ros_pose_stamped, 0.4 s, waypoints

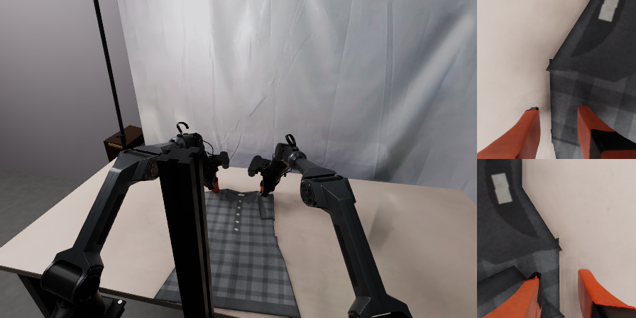R 550 -53 33, 33 28 -90, 94 -21 28, 30. L 535 139 27, 20 -29 -94, -93 -36 -9, 31. Camera -272 -95 620, 86 15 -49, 17 -98 0
right_pose: {position: {x: 0.5502, y: -0.0529, z: 0.0331}, orientation: {x: -0.744, y: -0.630, z: -0.223, w: 0.002}}
right_gripper: {position: 0.0298}
left_pose: {position: {x: 0.5346, y: 0.1394, z: 0.0269}, orientation: {x: 0.808, y: -0.562, z: 0.166, w: 0.063}}
left_gripper: {position: 0.0312}

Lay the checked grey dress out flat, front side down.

right_pose: {position: {x: 0.5500, y: -0.0530, z: 0.0090}, orientation: {x: -0.749, y: -0.625, z: -0.221, w: 0.004}}
right_gripper: {position: 0.0296}
left_pose: {position: {x: 0.5375, y: 0.1390, z: 0.0083}, orientation: {x: 0.808, y: -0.561, z: 0.170, w: 0.064}}
left_gripper: {position: 0.0296}
